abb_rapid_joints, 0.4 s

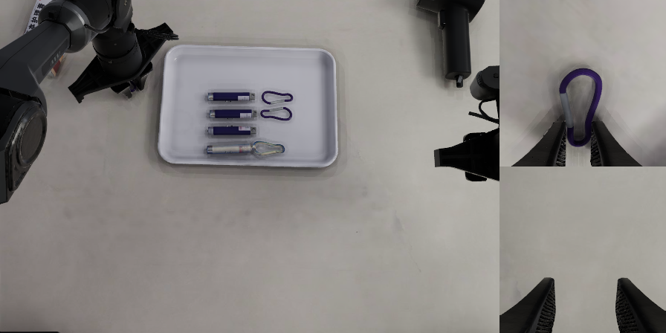R joints 6 75 -44 -4 50 6, 257 -289 136, 27 1 -96, 5 -100 1, 37. L joints -16 132 -92 -2 57 -54, 414 179 12, -1 -1 -100, 63 -78 0, 15. Camera -6 11 856, 33 -1 -94, 1 -100 1
T_ROB_R: MoveAbsJ [6.0,74.9,-43.6,-4.0,50.2,6.2], vmax, fine, tool0;
T_ROB_R: g_MoveTo 37.5;
T_ROB_L: MoveAbsJ [-16.4,132.0,-92.4,-2.2,57.1,-54.5], vmax, fine, tool0;
T_ROB_L: g_MoveTo 14.5;

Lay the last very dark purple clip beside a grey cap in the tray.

T_ROB_R: g_MoveTo 38.3;
T_ROB_L: MoveAbsJ [-16.3,132.3,-92.2,-2.1,57.6,-54.1], vmax, fine, tool0;
T_ROB_L: g_MoveTo 9.5;
